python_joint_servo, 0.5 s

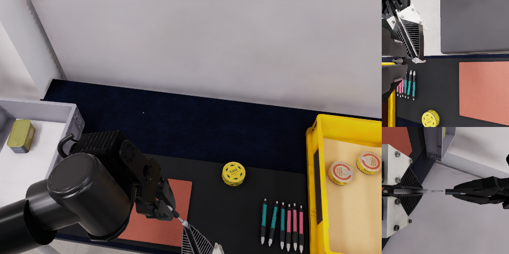R joints 3 -33 61 -88 5 -23 -38, 396 23 218, 86 51 -1, 48 -81 34, 10. L joints -47 36 -57 -119 163 -67 84, 408 67 302, -2 -38 -92, 100 -1 -2, 12. Camera 167 -16 1001, 54 9 -83, 16 -99 0
right.servo_j([0.049, -0.572, 1.072, -1.536, 0.092, -0.395, -0.657])
right.gripper.move(0.010)
left.servo_j([-0.817, 0.625, -1.001, -2.080, 2.847, -1.175, 1.465])
left.gripper.move(0.012)

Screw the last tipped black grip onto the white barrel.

right.gripper.move(0.000)
left.servo_j([-0.804, 0.611, -1.028, -2.056, 2.880, -1.162, 1.400])
left.gripper.move(0.000)
